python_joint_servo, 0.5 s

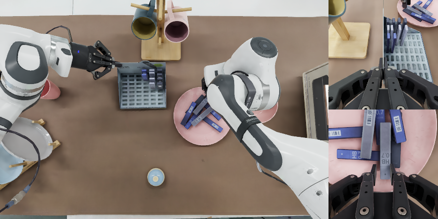R joints 20 27 -6 -100 18 117 -131, 581 -179 28, -21 18 -96, 67 74 0, 27. L joints -1 29 -12 -91 -52 117 108, 683 157 130, 1 -77 -63, -100 -1 0, 3. Camera 439 -1 854, 12 0 -99, -1 -100 0
right.servo_j([0.350, 0.464, -0.097, -1.742, 0.322, 2.047, -2.278])
right.gripper.move(0.027)
left.servo_j([-0.021, 0.514, -0.211, -1.592, -0.907, 2.037, 1.886])
left.gripper.move(0.003)

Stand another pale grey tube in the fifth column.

right.servo_j([0.350, 0.462, -0.094, -1.736, 0.319, 2.043, -2.274])
left.servo_j([-0.022, 0.521, -0.206, -1.584, -0.893, 2.026, 1.878])
left.gripper.move(0.000)
